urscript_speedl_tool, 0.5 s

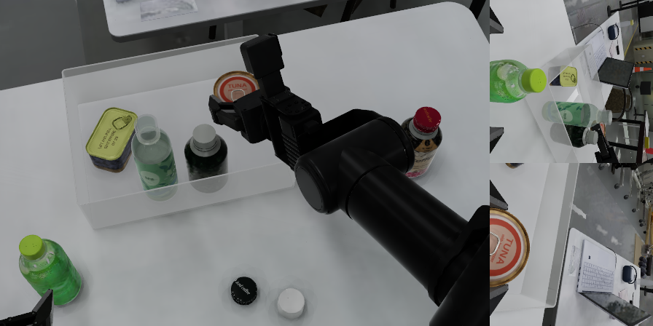R -12 762 591, -42 50 75, 87 0 49, 76. L -285 731 266, 26 42 87, 96 0 -29, 91. Camera 867, 0 85 52, 100 0 0

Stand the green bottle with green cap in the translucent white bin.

speedl(in_tool([0.002, 0.000, 0.001, 0.00, 0.00, 0.00]), a=5) # right
rq_move(21) # right
speedl(in_tool([-0.005, 0.000, -0.004, 0.00, 0.00, 0.00]), a=5) # left
rq_move(34) # left
